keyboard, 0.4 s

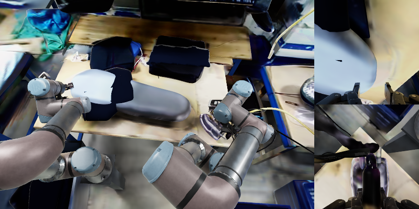R 369 905 433, 0 100 0, -78 0 -63, 31. L -517 863 614, -11 81 57, -96 7 -29, 46. Camera 1041, 2 86 51, 100 -2 0

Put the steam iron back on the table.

R> d1 f8 x31 L> d21 f4 w1
